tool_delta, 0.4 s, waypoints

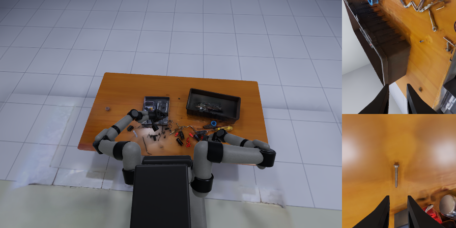R 232 1215 411, 0 100 1, -92 -1 39, 18. L -68 1126 606, 85 47 21, -50 86 8, 18. Camera 1261, -2 87 48, 100 2 0

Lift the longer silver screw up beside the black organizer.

R508495523501500503501 L502500501499500500499
